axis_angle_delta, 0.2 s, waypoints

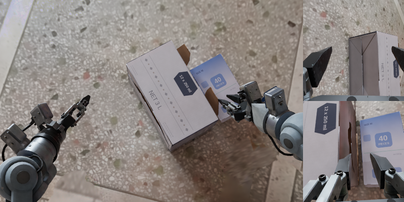R 349 -256 176, 58 29 -76, 20 -96 -21, 29. L 435 138 251, 58 -49 -65, 13 -73 67, 82. Camera 131 32 1329, 23 -7 -97, -30 -95 0

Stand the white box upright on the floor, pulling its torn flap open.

right position: 0.3 0.3 -0.4; rotation: -0.05 0.99 0.14 0.9; gripper: 2.8
left position: 0.2 -0.6 0.1; rotation: -0.35 0.56 -0.76 2.6; gripper: 8.2
